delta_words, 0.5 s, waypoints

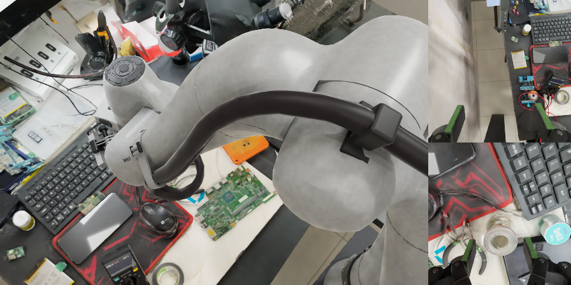R -146 905 417, 0 100 0, -44 0 90, 70. L -318 571 -25, -36 88 31, 70 3 72, 91. Camera 958, 0 89 45, 100 0 0

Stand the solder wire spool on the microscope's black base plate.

R left 1 down 16 tipaway 0 close 40
